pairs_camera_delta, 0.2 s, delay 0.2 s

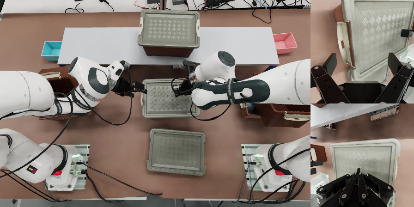R 111 -44 940, -38 30 88, 93 11 36, 0. L -75 -46 925, 64 27 71, 76 -17 -62, 88. Camera 1036, -3 -32 -95

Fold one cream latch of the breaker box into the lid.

R: position x=-4 y=+2 z=+10 rotation rx=-0.4 ry=-0.6 rz=+0.2 | L: position x=+1 y=+19 z=+50 rotation rx=+0.9 ry=+7.5 rz=-7.8 grip=-1
